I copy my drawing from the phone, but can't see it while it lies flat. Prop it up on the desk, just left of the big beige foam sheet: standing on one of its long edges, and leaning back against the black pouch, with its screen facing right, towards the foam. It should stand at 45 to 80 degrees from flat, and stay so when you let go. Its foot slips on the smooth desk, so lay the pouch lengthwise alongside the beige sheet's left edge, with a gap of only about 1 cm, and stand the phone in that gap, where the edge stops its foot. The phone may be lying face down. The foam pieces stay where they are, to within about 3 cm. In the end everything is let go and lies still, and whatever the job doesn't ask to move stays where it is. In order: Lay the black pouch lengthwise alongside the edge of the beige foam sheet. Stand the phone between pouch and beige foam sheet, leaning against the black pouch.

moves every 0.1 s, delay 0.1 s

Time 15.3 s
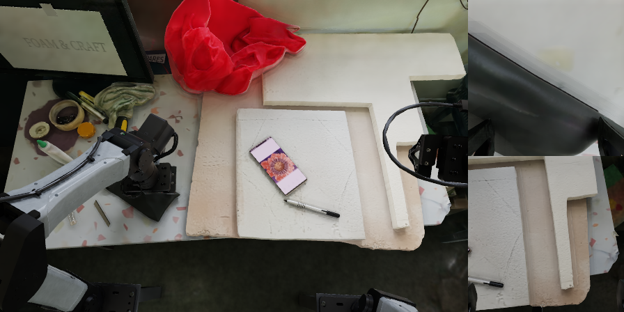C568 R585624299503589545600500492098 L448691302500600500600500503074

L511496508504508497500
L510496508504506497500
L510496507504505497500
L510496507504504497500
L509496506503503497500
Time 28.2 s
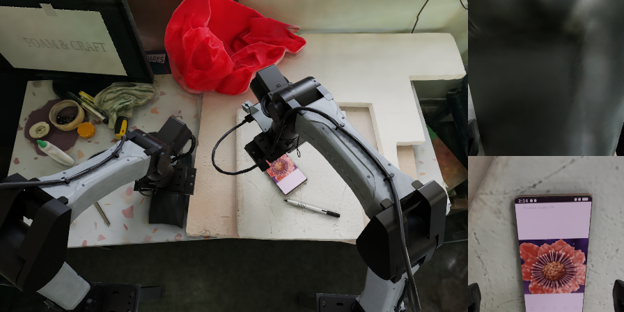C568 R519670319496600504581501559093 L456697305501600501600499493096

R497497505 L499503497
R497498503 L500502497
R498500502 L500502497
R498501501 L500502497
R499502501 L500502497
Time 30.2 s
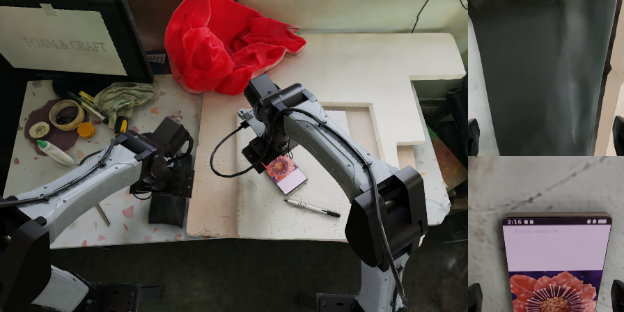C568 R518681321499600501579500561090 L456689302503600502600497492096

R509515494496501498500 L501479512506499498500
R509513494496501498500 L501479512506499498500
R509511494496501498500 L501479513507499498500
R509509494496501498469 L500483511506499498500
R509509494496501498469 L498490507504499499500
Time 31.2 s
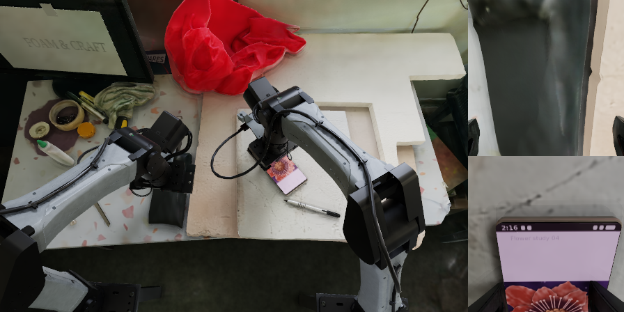C568 R519684321500600500579500561058 L458684304506600507600495492096

R507507495497502498500 L498500502
R507507495497502499500 L498500501
R507507495497502499500
R508507495497502498500
R508507495497502498500
R507507495497502499500
R507507495497502499500
R507507495497502498500
R507507495497502498500
R508507495497502498500
R507507495497502499500
R507507495497502499500
R508502495497502498500
R508496495497502498500
R508493497497502499535
R507490498498502499535
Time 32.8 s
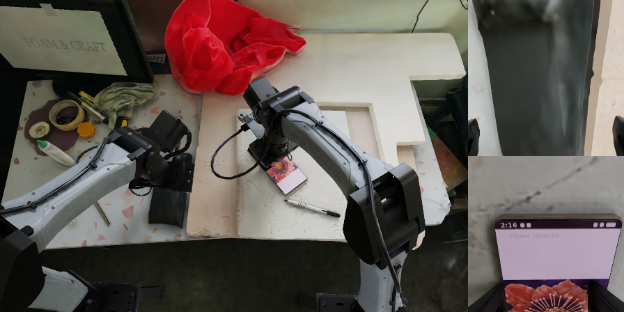C568 R519684320501600498579500561067 L457684304505600507600495492096

R503491503500502501518
R500492506502501502500
R498496507503501502500
R498500506502501502500
R499504505
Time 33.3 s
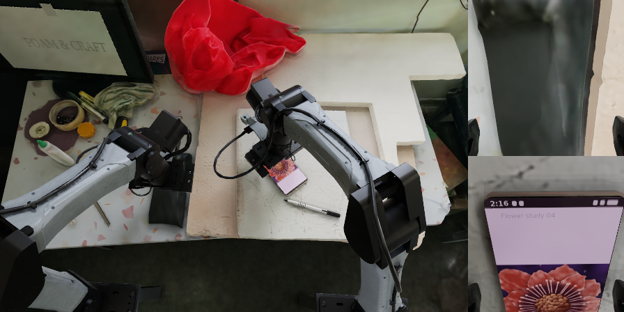C568 R521683318503600495580501560093 L457684304505600507600495492096

R500508503
R501509501
R501508501
R501504501
R501504501
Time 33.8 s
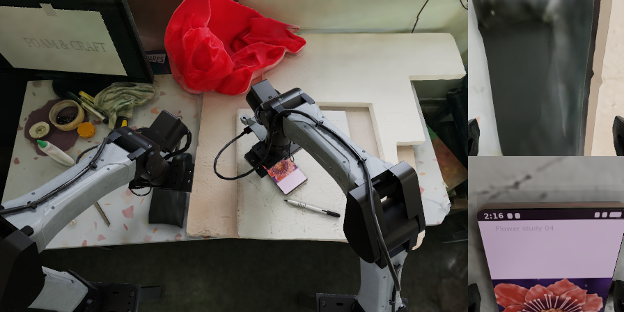C568 R521686319502600496580500560093 L457684304505600507600495492096

R501503501
R501503501
R501503501
R501503501
R501503501
R501503501
R501503501
R501503501
R501503501
R501503501
R501503501
R501503501500501500465
R501503501500501500465
R501503500500501500482
R501503499500501500488
R501503499499501500488
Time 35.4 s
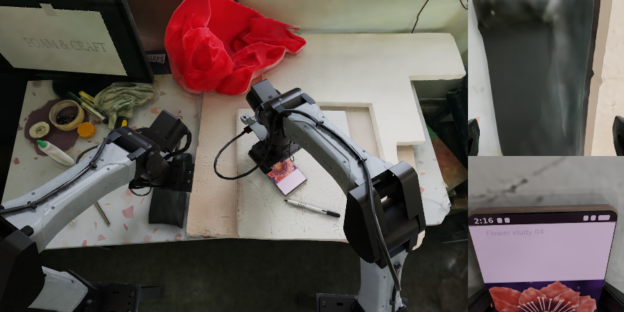C568 R521686320502600497580500560070 L457684304505600507600495492096

R500503499499501500488
R501495499501501501490 L504497499505498499494
R501487499502501502490 L507494499510497498494
R499473499504501504490 L514487498519493496483
R497458499506502506490 L521483496526491495486
R483454499506506514490 L522479494528488491480
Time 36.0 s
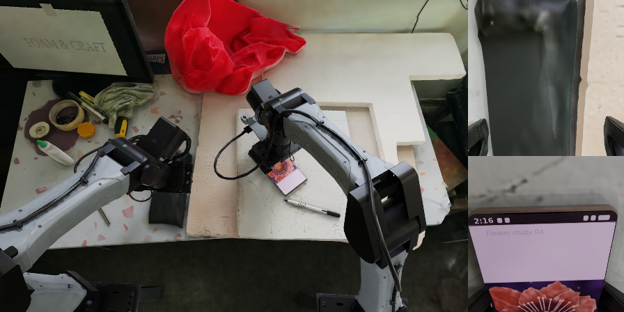C568 R521685319502600497580500560070 L461681305510597522599491494080

R468450500507511522490 L519479494528485488486
R451454499504516531490 L516478493525483484481
R441460496500519536490 L515479492523482482487
R437465487493519538490 L513478491521482479491
R435465480487517538490 L512478490519483476500
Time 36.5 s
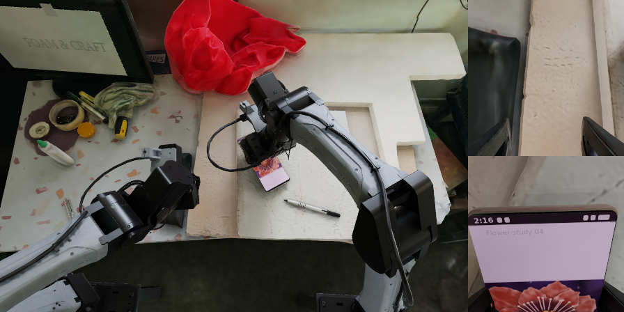C568 R510679321477597503586519548070 L471669301526576560594467500051

R432460476484514539490 L509479490517484474500
R430457473481512540490 L507480489514485473500
R442458472482508534490 L503488491509487479500
R454458473483505528490 L501493494506490485500
R470461480489502520490 L499499497503493492500
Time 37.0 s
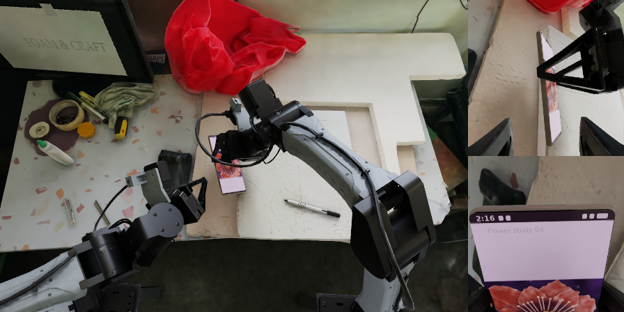C568 R489677318441581496577558526071 L477659297539548579576435503049

R480463486494501514490 L499503498501496497500
R486466489497499510490 L500504499
R488468491500498508490 L501504498
R489468492501498508490 L502504498
R489469492501498507490 L502504498
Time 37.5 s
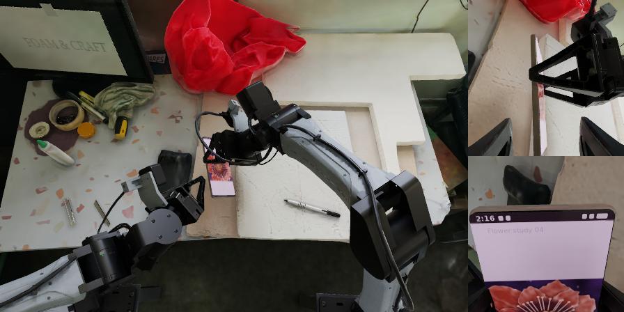C568 R486675316434575492573566518071 L476658297537545581572431505049

R490470494502498507490 L502504498
R493475497503499505490 L501504499
R495483500503499504490 L501504499
R497492503 L501503500
R498497503 L500502500
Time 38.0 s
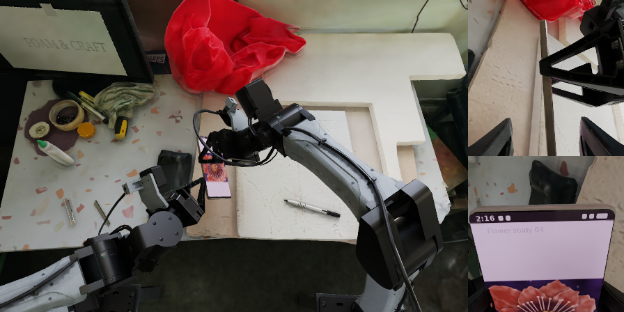C568 R483668313430571491569570519071 L476659297537545581572431505049

R499499503
R499500502
R500501502
R500501502
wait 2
R500502501
R500502501
R500502501
R501502501
R501502500
R501503500
R501502500 L504503504499499500500
R501502500 L508506507
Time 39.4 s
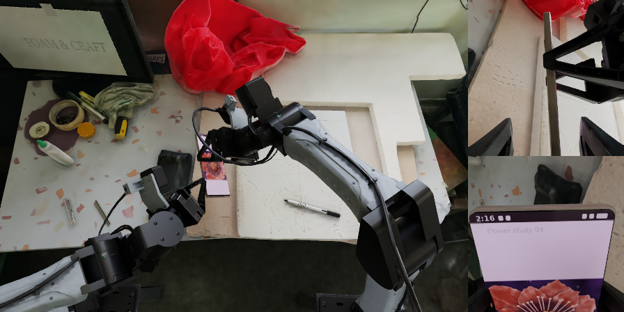C568 R483667314429570492568571520071 L476659297537545581572431505049

R501502500 L515510513498498499500
R501502500 L519510517498497498500
R501502500 L517506517498497498486
R501502500 L516496516500497496486
L512490513501498495493
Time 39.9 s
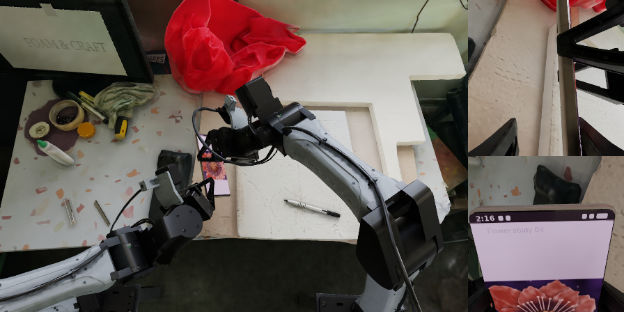C568 R483667314430571492568570521071 L481667300534549580575434509038

L509490509500498496500
L507489508501499496465
L507488507501499496465
L500495506500498499488
R501502500 L498497505500498501493
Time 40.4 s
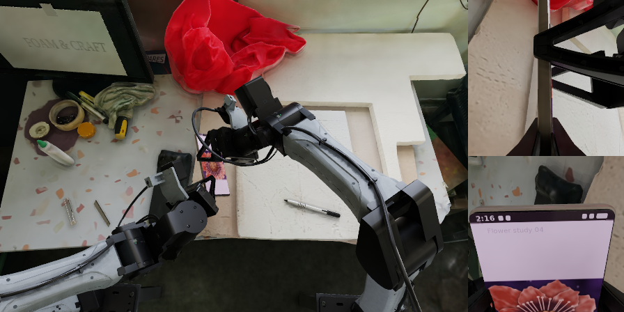C568 R483667314429570492568570521071 L484665301536547580571430509008

R501502499 L498497505500498501493
R501502499 L498497505500498501493
R501502500499501499520 L498497505
R501502499499501499520 L498498505
R500502499499501499513 L500496503
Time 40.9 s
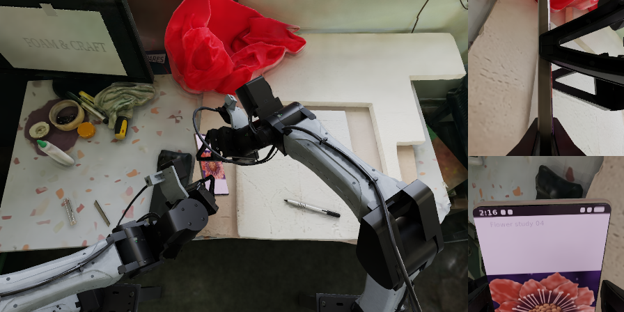C568 R483667314429570492567571521082 L483667302534550580573433511008

R500502500 L505489500503500497493
R506496500 L506489500503501497493
R512490501 L506489500503501496493
R524479501503503497500 L504491500502501498493
R534467501508506495500 L501494499501501500493
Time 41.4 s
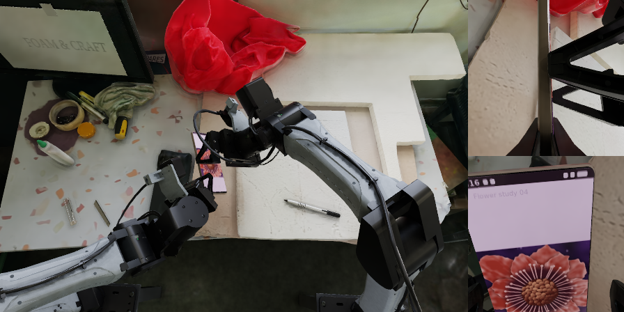C568 R485668312431572488570570516089 L483667303533549581573433512008

R545462498517514490506 L493501497500504509493
R552467492522520484506 L485508494498506518493
R558481487521527481506 L476514493497510527493
R561491489520533480500 L473515493496512531493
R558497489518534482500 L470515493495514533493
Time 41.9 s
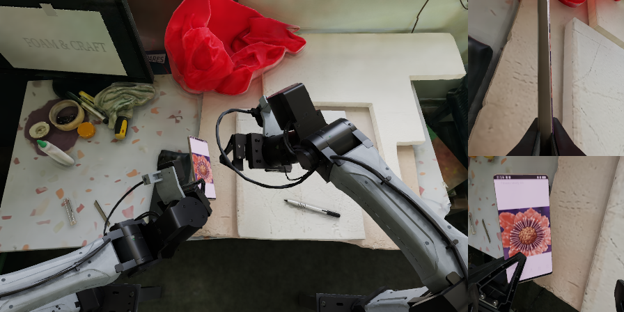C568 R501653306441579517581557515096 L477671301525558577587451509008

R556498492518534485500 L471515491493516533493
R543501499514526489500 L477512492494515527493
R531504503509519491500 L483509494495513521493
R518507505504512493500 L492504497497509512493
R512509503502507495500 L496502499498506506493
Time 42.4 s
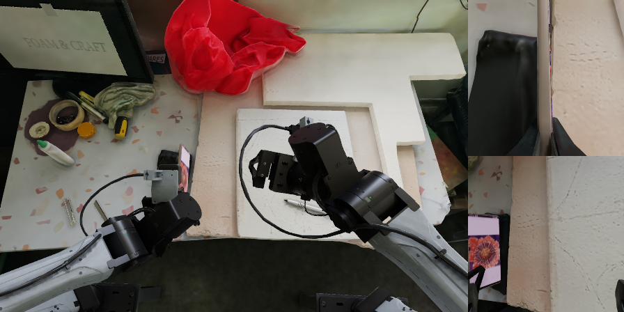C568 R516649302461580546589545499097 L465677298511571570599489496008

R508508502501505496500 L499500500498503501493
R507508500501503497500
R506507500501503497500
R505507500501502497500
R504504500501502498500
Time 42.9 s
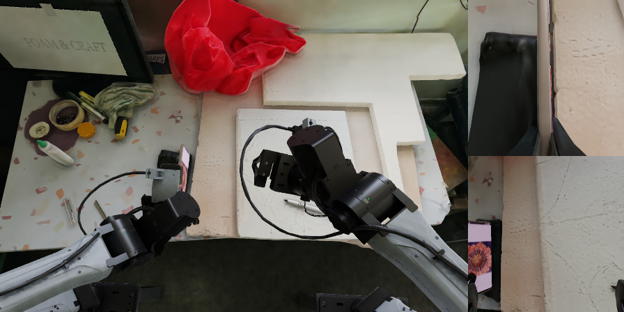C568 R517650302464580548590542496097 L465677298511572569599492492008

R503502501
hold
hold
hold
hold
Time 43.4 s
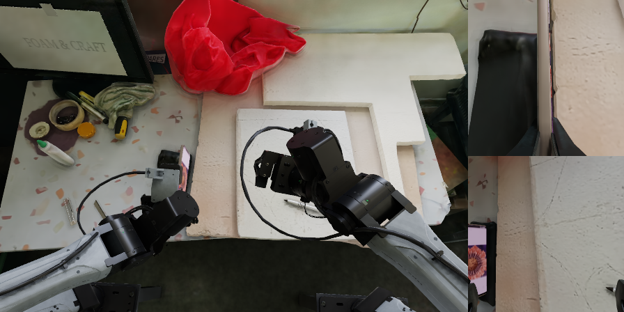C568 R518651302466581549591541495097 L465677298512573568599491492008

L501502499
L502505498499500500493
L503510497497500499493
L505516496496500499493
L504521497496500498493
L502525497497499498493
L497528495497499495493
L490534492495499495493
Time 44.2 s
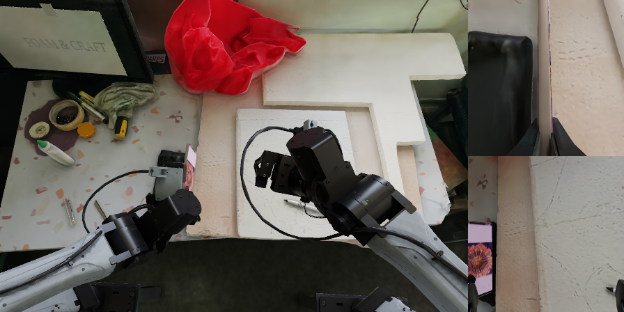C568 R518651302466580549591541495097 L469678299517571568598485491008

L485535490494500492493
L486530490494500488493
L486530488493501490493
L489531486492502493493
L491530485492503498493
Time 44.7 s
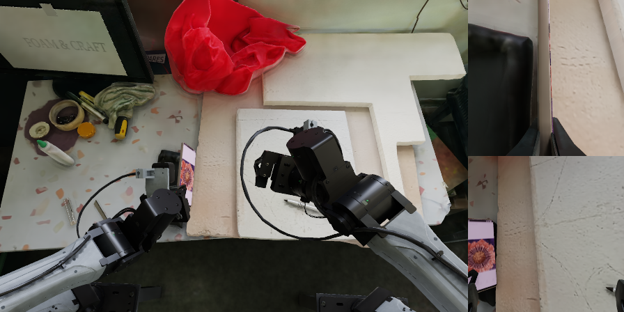C568 R518651302466580549591541495097 L466680301528566570594467493008

L492530484491503501493
L493529483491503503493
L493529484492503503493
L493529484492502503493
L492529484492502504493
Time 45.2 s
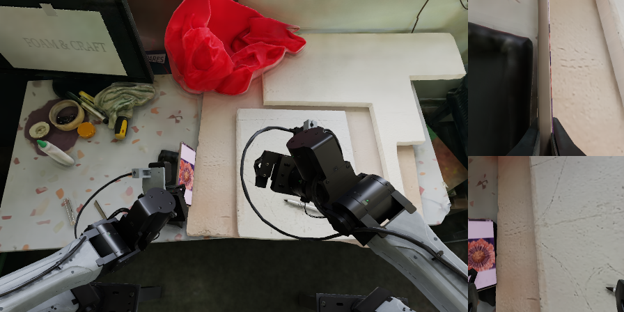C568 R518651302466580549591541495097 L466681301531565570593463493008

L493528484492502504493
L493528484492503504493
L493528484492503504493
L494528485492503505493
L494528485492503505493
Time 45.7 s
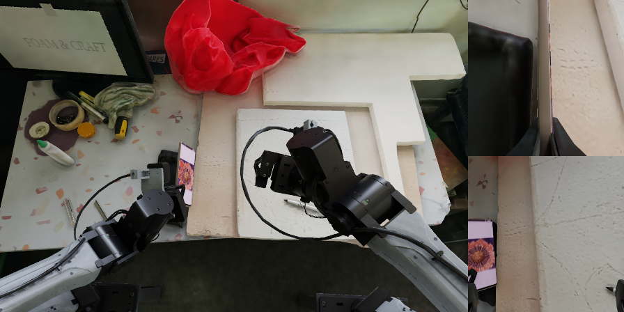C568 R518651302466580549591541495097 L465681301531564571592462493008

L494527485492503505493
L494528485491503505493
L494527485491503505493
L494527485492503505493
L494527485492503505493
L494527485492503506493
L494527485492503506493
L494527485492503505493
L500500500500500500493
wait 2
L500502499
L499500499
L498498498
L497495497499501502493
L497492497499501504493
L501490498499501508493
L505485501501501510493
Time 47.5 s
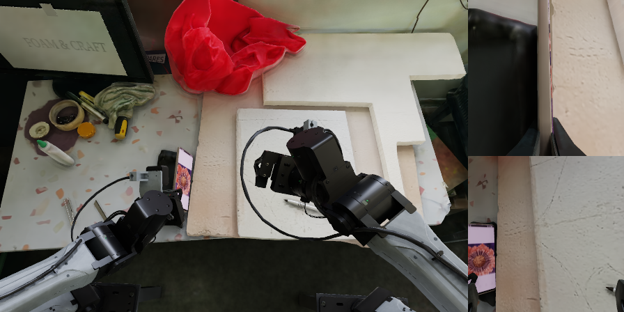C568 R518651302466580549591541495097 L464682298529568567594466494008

L505486502502500513493
L504486504503499514493
L503486505504498515493
L503485506505498515493
L502486508506497512493
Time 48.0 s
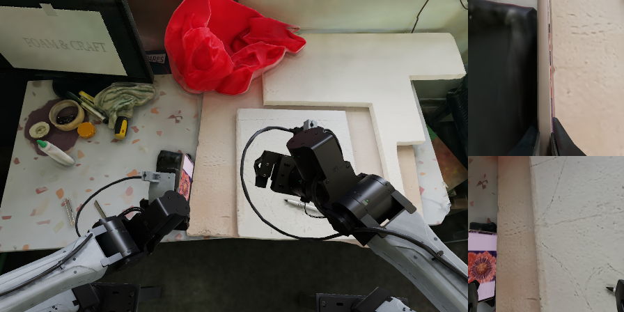C568 R518651302466580549591541495097 L465682295519577561598483491008

L502487509507497509493
L501490510507496505493
L500493511507496503493
L499495511507496502493
L499498510507496502493
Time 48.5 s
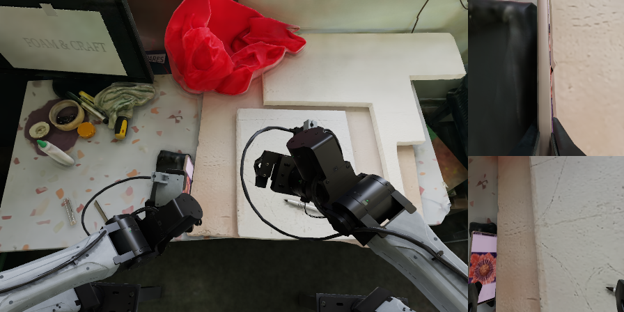C568 R518651302466580549591541495097 L466683294513579560599492490008

L499498509506497502493
L498499507505497502493
L497499506505497502493
L497497505505497502493
L496497505505497502493
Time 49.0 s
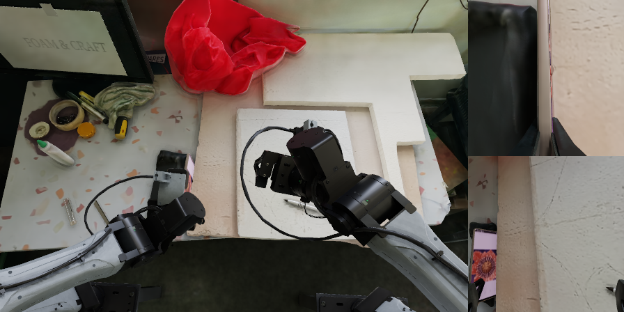C568 R518651302466580549591541495097 L467684295512578562599492491008

L496496505505498502493
L497497505505498502493
L497497504504498501493
L497497503503498501493
L497498502
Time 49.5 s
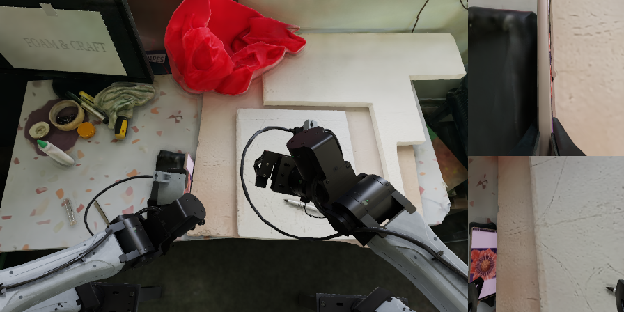C568 R518651302466580549591541495097 L466684296511576564599493492008

L498499501
hold
hold
hold
L500501500
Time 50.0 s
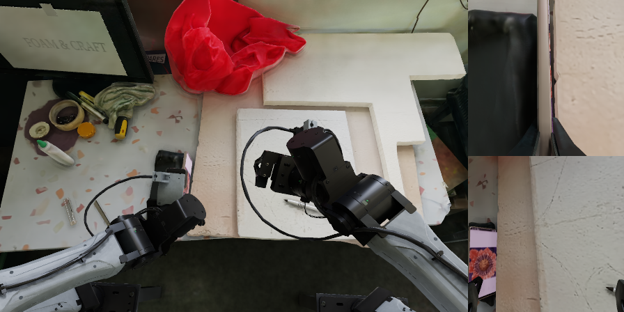C568 R518651302466580549591541495097 L466684296510575565600493493008

L500504500
L501508500
L501511500
L501513499
L500513498498501499493
L499510498498501496493
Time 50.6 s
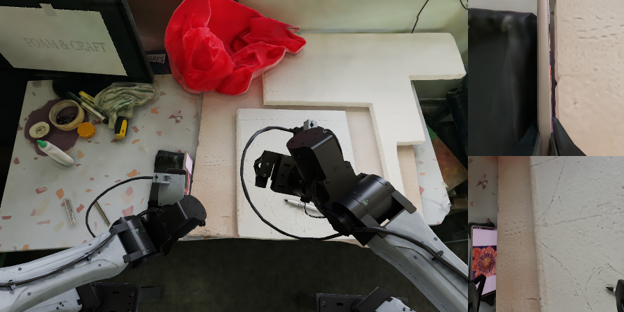C568 R518651302466580549591541495097 L466686297510574567600493493008

L498509497497501494493
L497510494495502493493
L496511494494503492493
L497511493494503492493
L498511493493503492493
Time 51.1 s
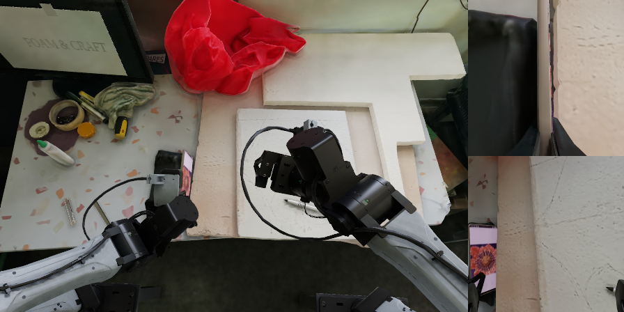C568 R518651302466580549591541495097 L465686298516570569598484494008

L498511493493504492493
L499512492493504492493
L499511492494504493493
L500511492494504495493
L501511492493504497493
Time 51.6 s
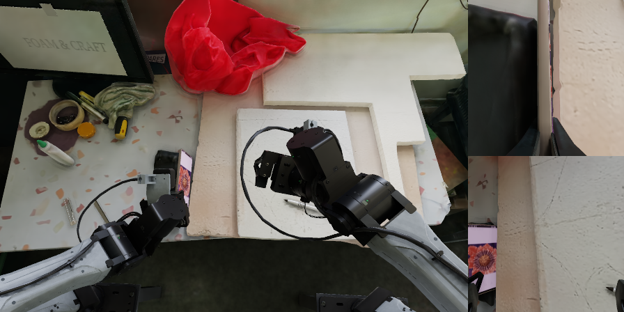C568 R518651302466580549591541495097 L464686298523569569596473495008

L501511492493505498493
L502511492494505499493
L502511492494504499493
L502510492495504500493
L501510492495504500493
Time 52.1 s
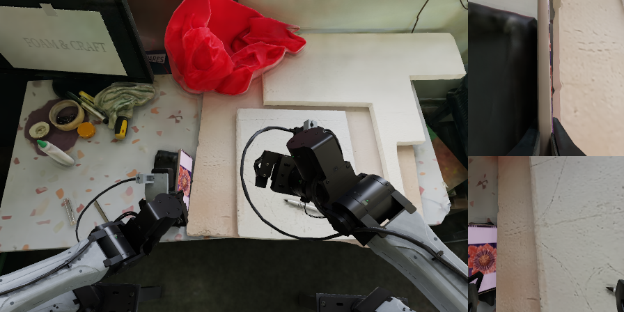C568 R518651302466580549591541495097 L464686299524569568596471495008

L501509492495504501493
L501509492496503501493
L502508493497503501493
L501508493497503501493
L500508494497503501493
L500508493496503501493
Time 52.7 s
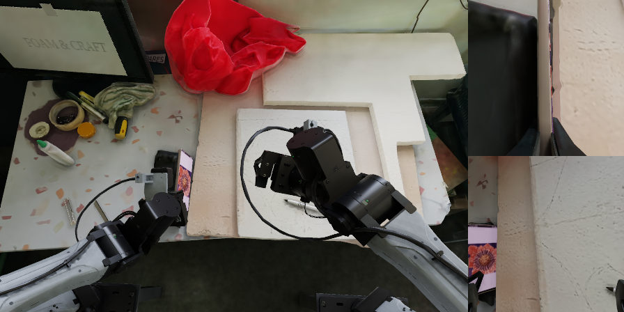C568 R518651302466580549591541495097 L464686299525569568595470495008

L501508493496503502493
L502507494497503501493
L502507494497503501493
L501507494497502501493
L501508494497502502493
L501507494497502501493
L501507495497502501493
L501507495497502501493
L501507495497502501493
L501507495497502501493
L501507495497502501493
L501507495497502501493
L500504497498501501514
L500501499499501501509
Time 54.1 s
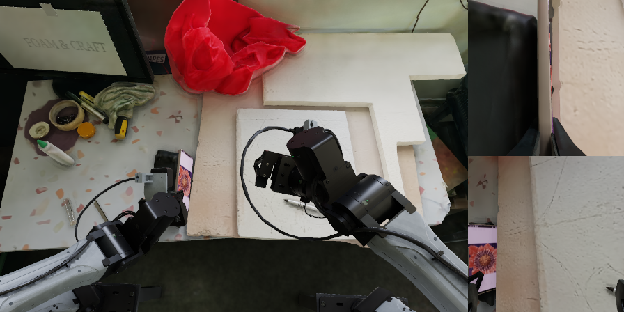C568 R518651302466580549591541495097 L464686298526570567595470495009

L500499500500501500520
L503488507504499498512
L502487507504498499523
L499486507504497500517
L496483508504497500509
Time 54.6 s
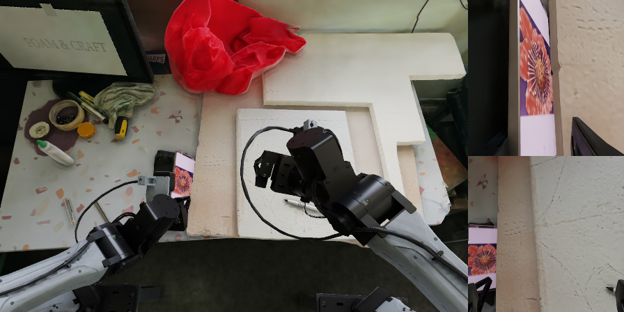C568 R518651302466580549591541495097 L465689296529573562595469491041

L493481509504496501500
L492473511505496500500
L492464513506496499500
L493453514507496497500
L497441518510497494500
